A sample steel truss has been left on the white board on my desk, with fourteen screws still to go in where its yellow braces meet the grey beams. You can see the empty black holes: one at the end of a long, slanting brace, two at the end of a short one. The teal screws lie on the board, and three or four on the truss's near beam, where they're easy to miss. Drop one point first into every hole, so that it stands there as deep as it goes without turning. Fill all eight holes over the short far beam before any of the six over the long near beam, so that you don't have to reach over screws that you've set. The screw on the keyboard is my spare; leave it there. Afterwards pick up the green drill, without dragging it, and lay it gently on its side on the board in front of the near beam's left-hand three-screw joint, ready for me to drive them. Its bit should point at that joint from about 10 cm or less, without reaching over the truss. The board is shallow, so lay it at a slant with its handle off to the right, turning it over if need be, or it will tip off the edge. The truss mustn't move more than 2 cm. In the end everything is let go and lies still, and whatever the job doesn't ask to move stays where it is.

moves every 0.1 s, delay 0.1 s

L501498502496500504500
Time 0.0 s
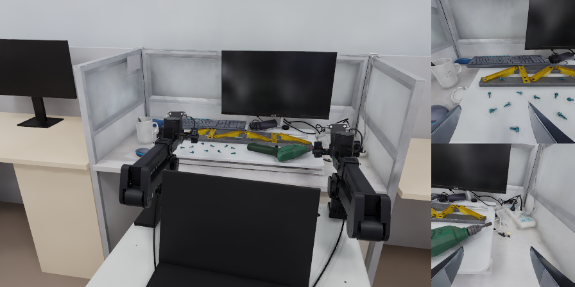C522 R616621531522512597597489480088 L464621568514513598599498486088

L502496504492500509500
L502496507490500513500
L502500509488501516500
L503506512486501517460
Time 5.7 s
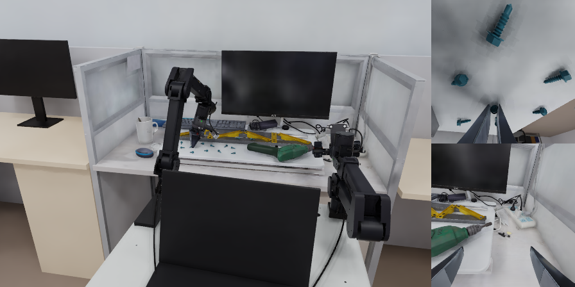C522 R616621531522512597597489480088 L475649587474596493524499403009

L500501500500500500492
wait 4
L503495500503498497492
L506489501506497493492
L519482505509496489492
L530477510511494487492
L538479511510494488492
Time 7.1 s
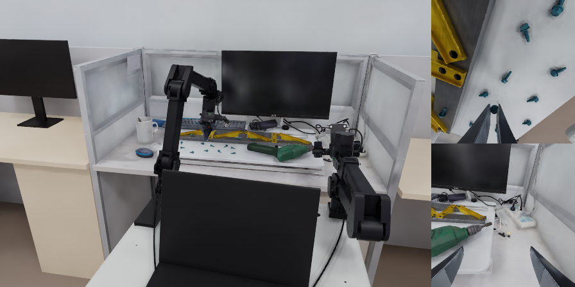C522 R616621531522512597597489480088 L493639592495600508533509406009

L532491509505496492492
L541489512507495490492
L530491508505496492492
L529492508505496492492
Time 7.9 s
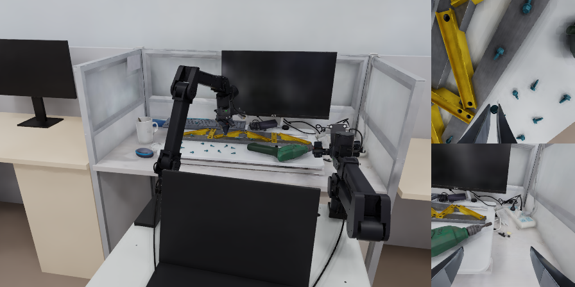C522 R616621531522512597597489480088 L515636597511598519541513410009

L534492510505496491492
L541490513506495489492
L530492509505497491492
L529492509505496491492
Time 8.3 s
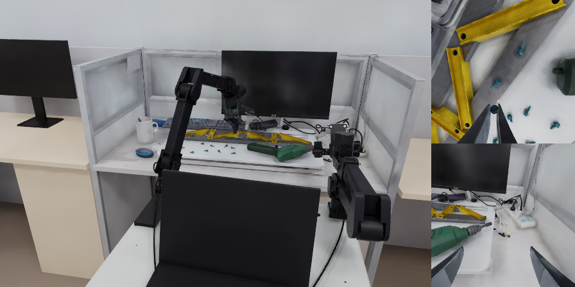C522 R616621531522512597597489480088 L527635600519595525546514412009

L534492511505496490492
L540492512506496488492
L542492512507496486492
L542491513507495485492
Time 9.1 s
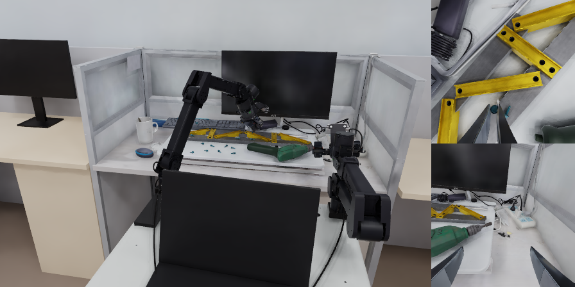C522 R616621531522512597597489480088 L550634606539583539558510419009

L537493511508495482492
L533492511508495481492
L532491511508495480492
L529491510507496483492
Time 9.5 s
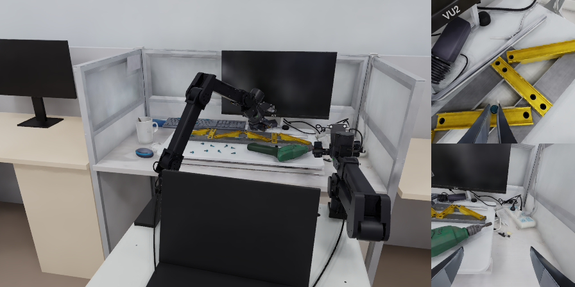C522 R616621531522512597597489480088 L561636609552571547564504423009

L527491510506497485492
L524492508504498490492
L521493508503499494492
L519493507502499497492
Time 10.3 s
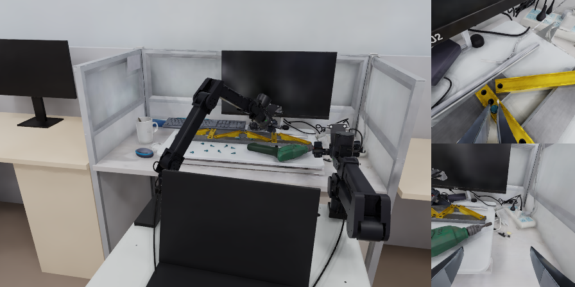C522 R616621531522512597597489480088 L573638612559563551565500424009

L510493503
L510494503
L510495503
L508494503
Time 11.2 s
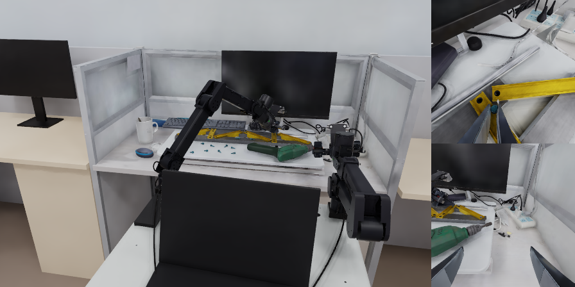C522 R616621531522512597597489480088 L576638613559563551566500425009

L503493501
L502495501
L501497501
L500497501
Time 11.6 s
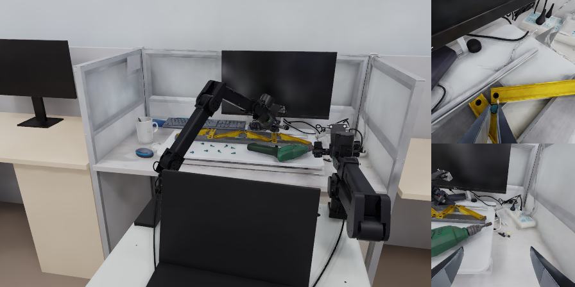C522 R616621531522512597597489480088 L577637613559562552566500425009

L500497501
L500498501
L500498501
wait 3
L502499502
L504499505
L505502506
L504507504
L503508503
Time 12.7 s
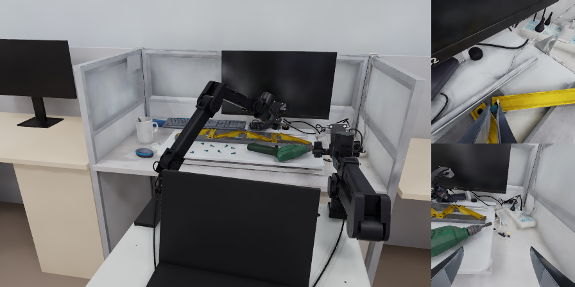C522 R616621531522512597597489480088 L579635616560560553566500425009

L503506503
L504506504
L502507502
L500510500
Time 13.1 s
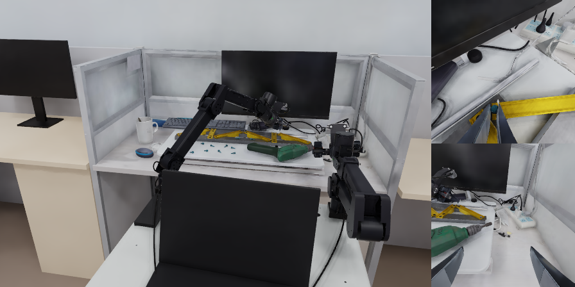C522 R616621531522512597597489480088 L581636617560560553566500425009

L499511500
L499513500
L500513500
L500512500
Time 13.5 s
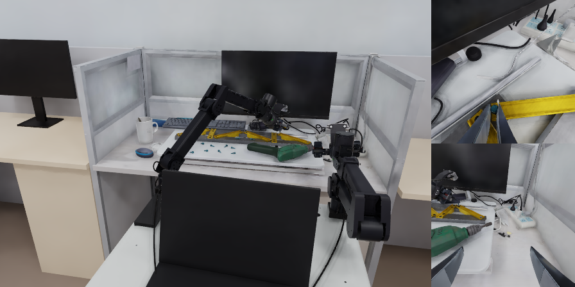C522 R616621531522512597597489480088 L581638617560560552566500425009

L499512500
L499512499
L499510499
L499508499
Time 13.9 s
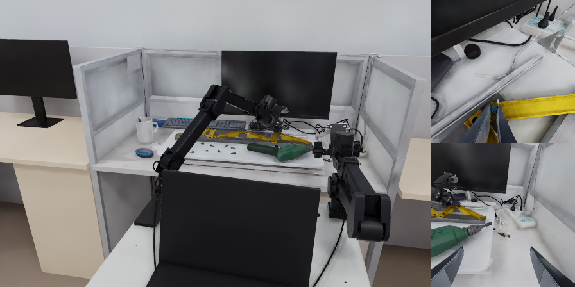C522 R616621531522512597597489480088 L581640617560561552566500425009

L499506499
L499506499
L499506499
L499505499
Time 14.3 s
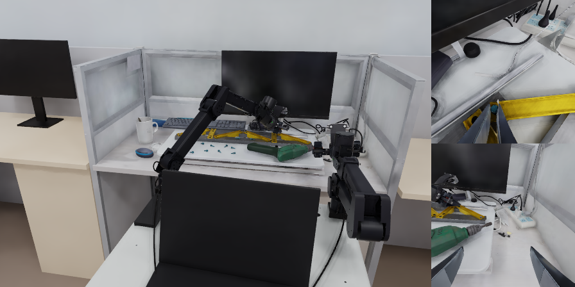C522 R616621531522512597597489480088 L581641617560561552566500425009

L499504500
L499502500
hold
hold
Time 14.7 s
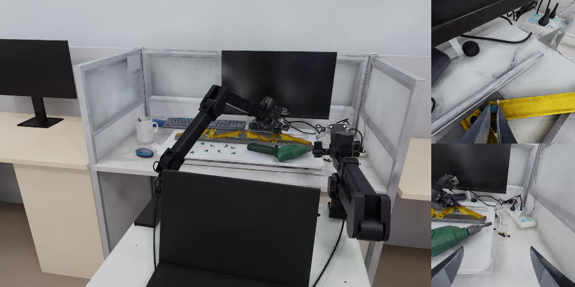C522 R616621531522512597597489480088 L581641617560561552566500425009

L499501500500499500514
L500501500500499500508
L500500500500500500505
hold
hold
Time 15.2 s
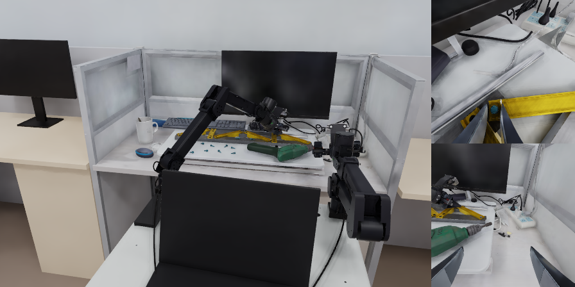C522 R616621531522512597597489480088 L581642617560561552566499425017

hold
L497493499501502505500
L493487498501504510500
L481484495501507516500
L470484492501508519500
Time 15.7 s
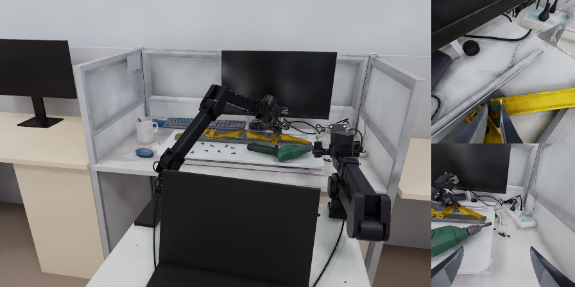C522 R616621531522512597597489480088 L579639616556567549562506422017

L463486489501509518500
L460485490501508516500
L466490491501507513500
L466495489500508514500
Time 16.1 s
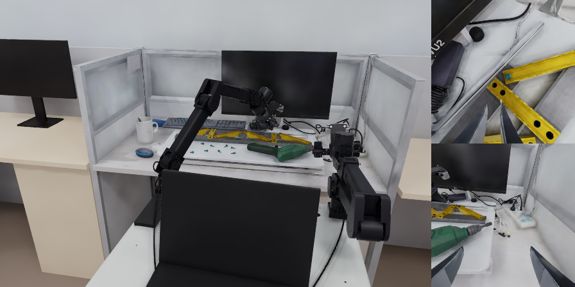C522 R616621531522512597597489480088 L565634613545577545552518417017

L465496488499510516500
L474496491499508512500
L474497491499509512500
L470498491499510514500
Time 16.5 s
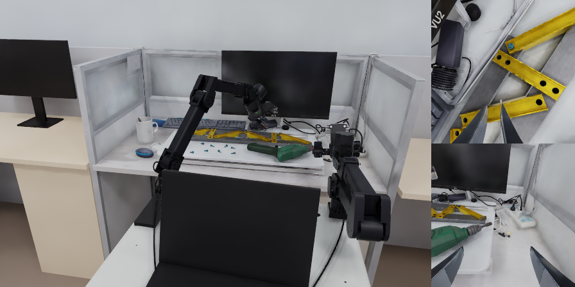C522 R616621531522512597597489480088 L555634611537584540540524412017

L467499489498512517500
L469499489498513518500
L472500490497513518500
L474500491496513517500
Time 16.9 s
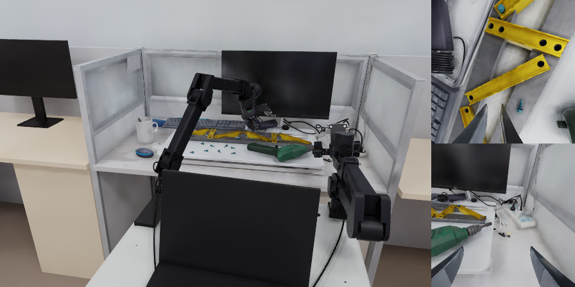C522 R616621531522512597597489480088 L544634607523592533521528406017

L476502492495514517500
L477507491494514518500
L479508491493514518500
L481506492493513516500
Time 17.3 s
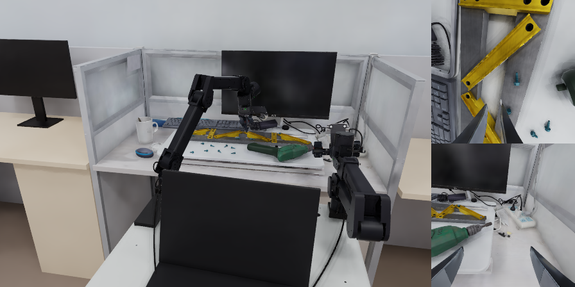C522 R616621531522512597597489480088 L537634605510596525500525403017

L487505494495509511500
L489505494495508510500
L490504495495509510500
L489505494494509511500
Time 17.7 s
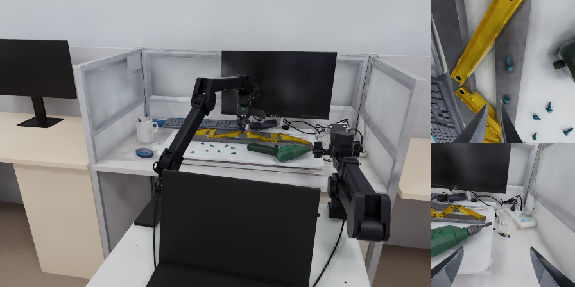C522 R616621531522512597597489480088 L534635604500598520486519403017

L492504495495506508500
L492504495495505507500
L492504495495506507500
L491505494496506507500
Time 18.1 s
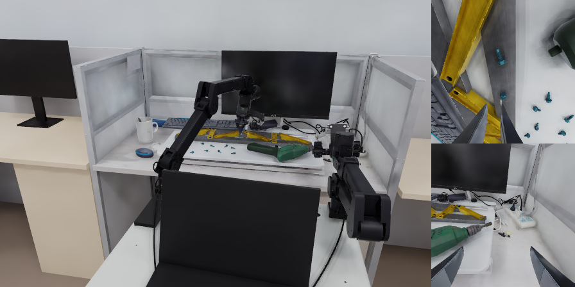C522 R616621531522512597597489480088 L532636604493599515478513403017

L493504495497504504500
L496502497498502502500
L498499498
L498499498
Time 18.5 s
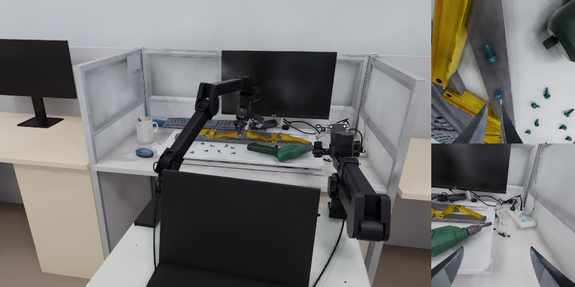C522 R616621531522512597597489480088 L530637603490599514474511404017

L498500497
L498501497
L499500498
hold
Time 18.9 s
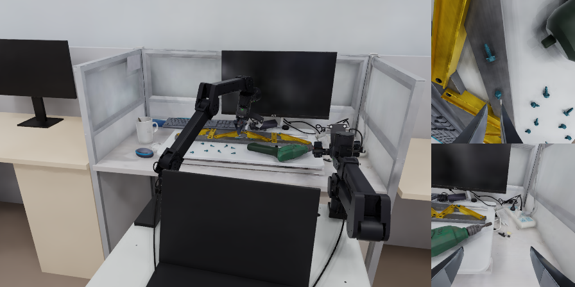C522 R616621531522512597597489480088 L530637602490599513474510404017

hold
hold
hold
L500507500
L500511500500501500500
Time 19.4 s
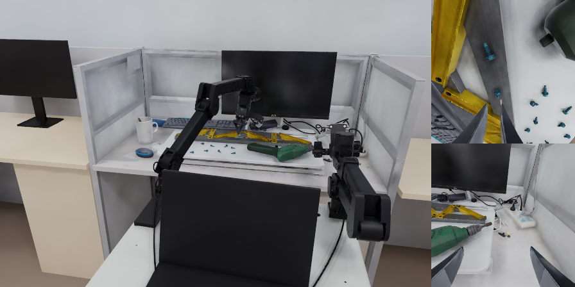C522 R616621531522512597597489480088 L530638602489599513474509404017

L501510501500502500500
L502503503502502499500
L502502502
L501504502
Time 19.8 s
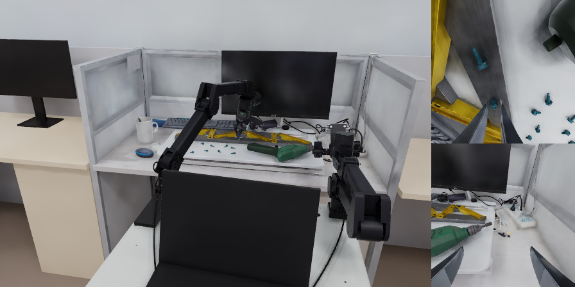C522 R616621531522512597597489480088 L530643602488599512472508404017

L501503502
L501502502
L502501502
L502501502
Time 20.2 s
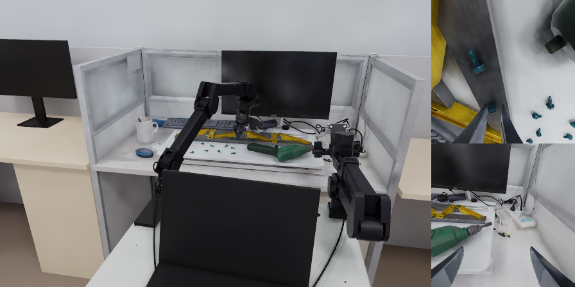C522 R616621531522512597597489480088 L530644602489599512472509404017

L502501502
L502501502
L501501502501500499483
L501501502501500499483
L502501502501500499492
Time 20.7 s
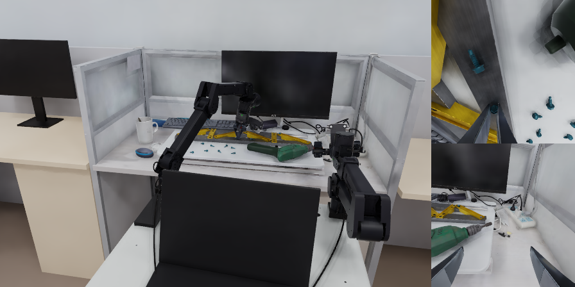C522 R616621531522512597597489480088 L530644602489599513472509405009

L502501502500500499492
L501501502500500499492
hold
hold
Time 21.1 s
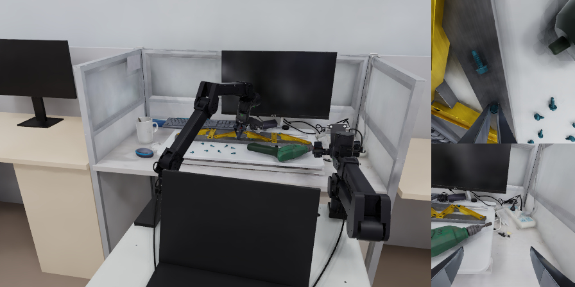C522 R616621531522512597597489480088 L530644603490599513472510405009

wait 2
L502495500502498495492
L503489500504497490492
L511481503506495484492
L518473505508493480492
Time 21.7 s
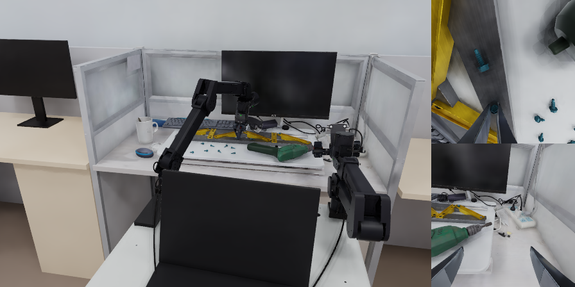C522 R616621531522512597597489480088 L530643603498599516475515404009

L527471509509492478492
L533474510508493478492
L535480511507493478492
L536483511506493478492
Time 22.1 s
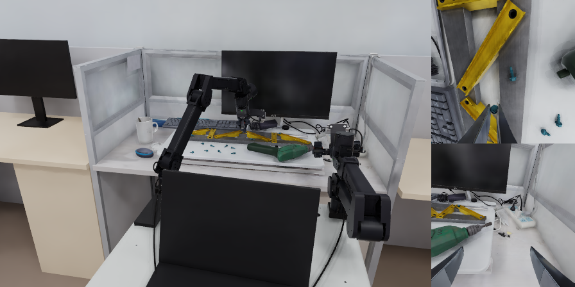C522 R616621531522512597597489480088 L540635606521594526490528405009

L535484511506492477492
L534485511506492477492
L532487510505492477492
L531487510504492476492
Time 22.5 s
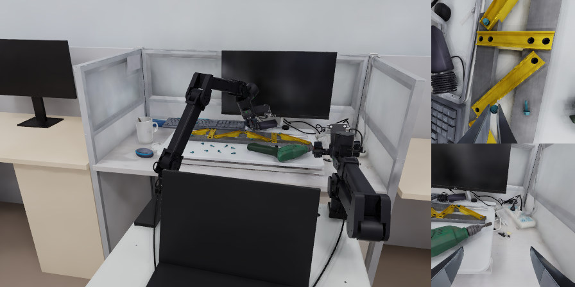C522 R616621531522512597597489480088 L550634610539586532505533406009

L528488509503492476492
L526488509503491476492
L524488509501491476492
L524488508500491475492
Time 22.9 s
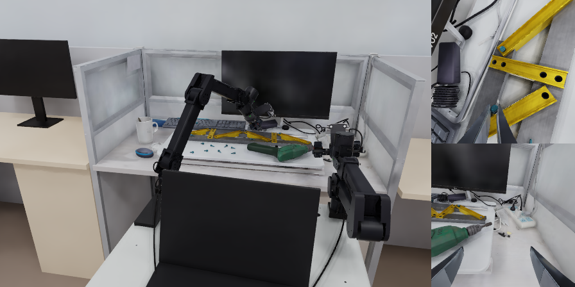C522 R616621531522512597597489480088 L559635613557572540526530408009

L522488507499491476492
L519490507497491477492
L518492506494491478492
L516496504492491480492
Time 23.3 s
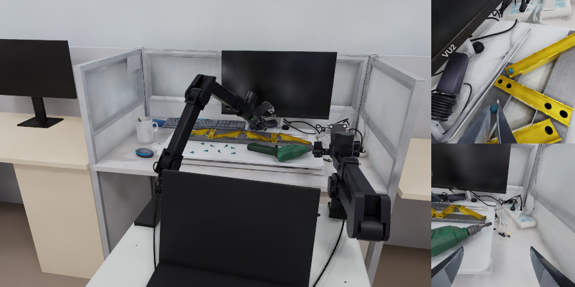C522 R616621531522512597597489480088 L565634615569557544543517411009

L511496503494494486492
L509495502496495490492
L509496502495496492492
L509498501495496493492
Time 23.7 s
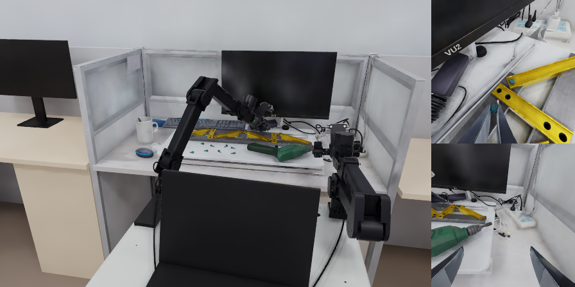C522 R616621531522512597597489480088 L567636616572552546551504414009

L508499501497497495492
L509497502500499496492
L507496503
L505494502
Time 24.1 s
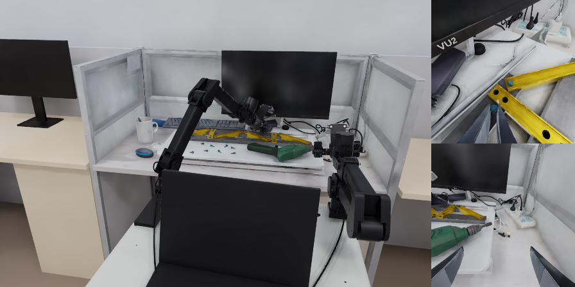C522 R616621531522512597597489480088 L569638616573551545553500415009

L504492501
L504491501
L504492501
L503493501
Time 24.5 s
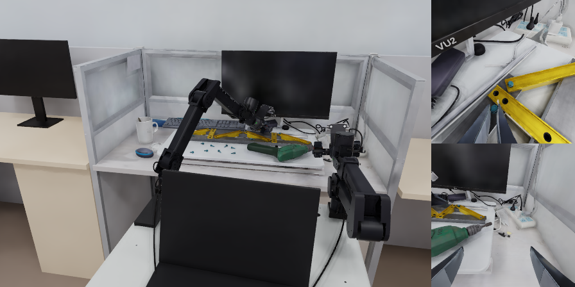C522 R616621531522512597597489480088 L569638617573550546553500415009

L502496501
L501498500
hold
hold
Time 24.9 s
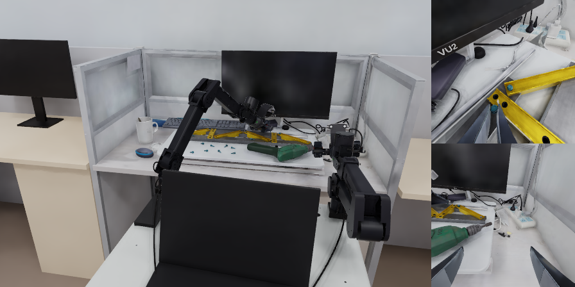C522 R616621531522512597597489480088 L570637617574550546553500415009

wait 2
L502500502
L504500504
L506500506
L505504505
L505506504
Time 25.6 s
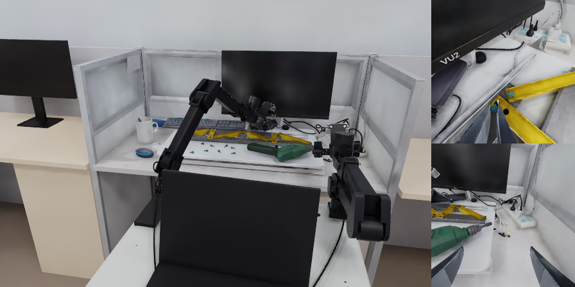C522 R616621531522512597597489480088 L572635619574548546553500415009

L505505504
L504505502
L504504502
L505505503
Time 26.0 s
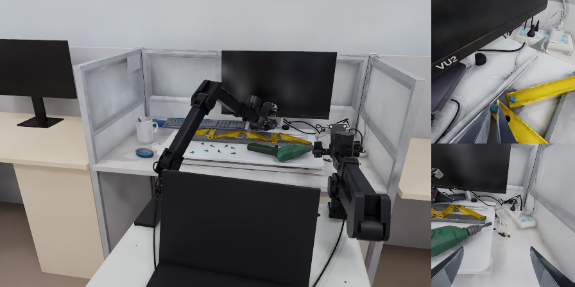C522 R616621531522512597597489480088 L574636620574548546553500415009

L504505502
L501508500
L500510500
L500512500
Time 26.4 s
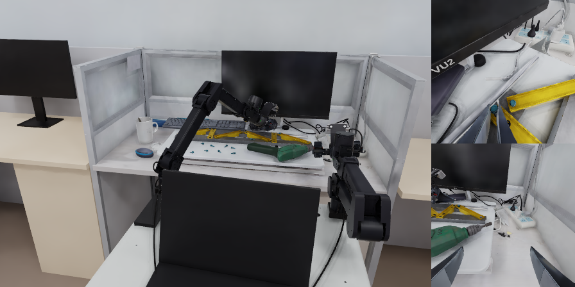C522 R616621531522512597597489480088 L575636621574549546553500415009

L500513500
L500510500
L500509500
L500510500
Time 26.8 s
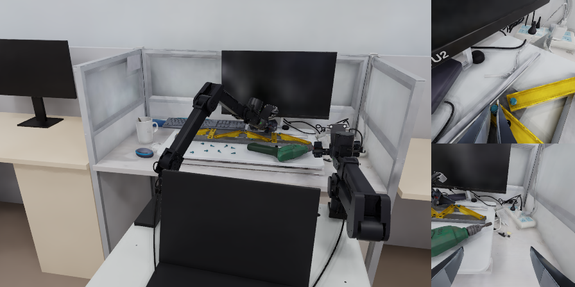C522 R616621531522512597597489480088 L575639621574549546553500415009

L499509500
L499507499
L499504500
L499504500
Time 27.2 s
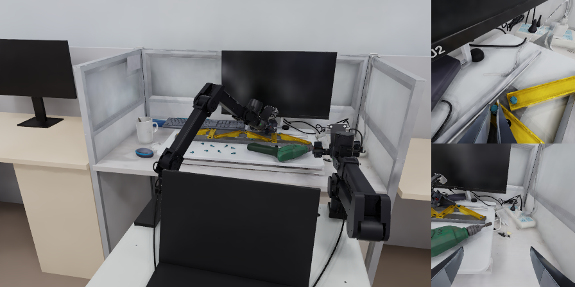C522 R616621531522512597597489480088 L575641621574549546553500415009

L499504500
L499504500
L499503500
L500503500
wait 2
L500501500500500500514
L499500500500500500508
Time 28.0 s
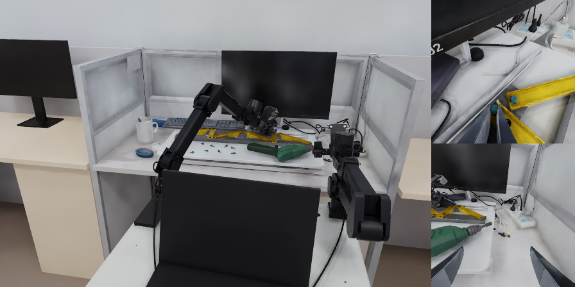C522 R616621531522512597597489480088 L575641621574549546553500415010

L499500500500500500505
hold
hold
hold
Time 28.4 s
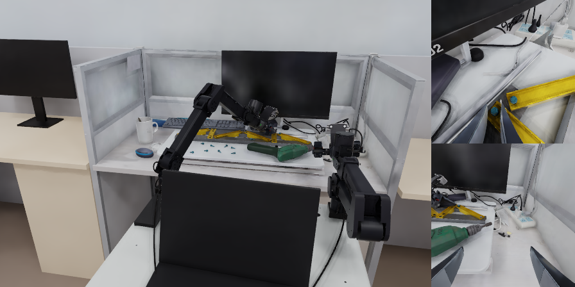C522 R616621531522512597597489480088 L575641621574549546553500415017

L496496498496499505500
L493490496493499509500
L479488490489499513500
L470486484488499514500
L479487489493499509500
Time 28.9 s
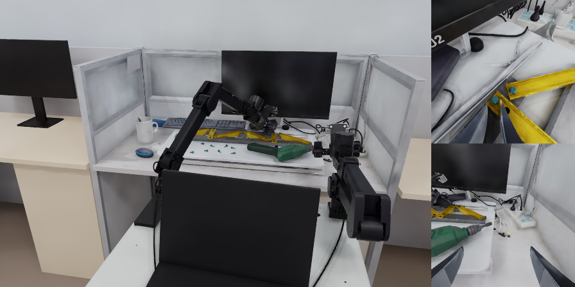C522 R616621531522512597597489480088 L569639617565564540554496416017

L477490489495499508505
L471494485494500508505
L465492480493500510500
L477491488496500506500
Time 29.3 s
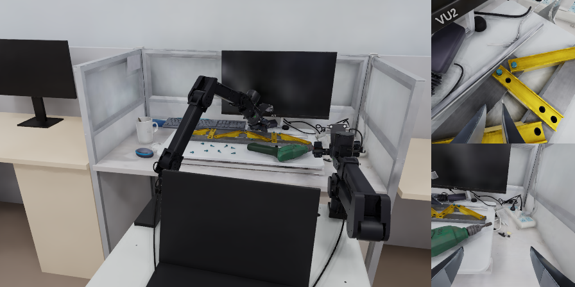C522 R616621531522512597597489480088 L560638613558573535556496417021

L476495487495500507500
L471498484493500509500
L469498482493499510500
L468497483492499511500
